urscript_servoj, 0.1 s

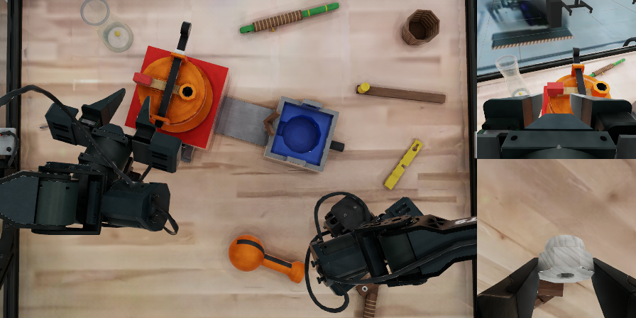R joints 21 96 58 -51 -13 73, -131 -206 61, -21 -5 -98, 58 -81 -9, 38. L joints -5 86 59 -48 -58 110, 113 165 185, 83 -24 -51, -28 -96 0, 35. Camera -4 4 865, 4 1 -100, -1 -100 -1
servoj([0.3608, 1.6777, 1.0044, -0.8816, -0.2264, 1.2734]) # right
rq_move(133) # right
servoj([-0.0875, 1.5097, 1.0279, -0.8436, -1.0061, 1.9147]) # left
rq_move(142) # left

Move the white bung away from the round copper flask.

servoj([0.1663, 1.6803, 0.9430, -0.9122, -0.5023, 1.3213]) # right
rq_move(255) # right
rq_move(140) # left
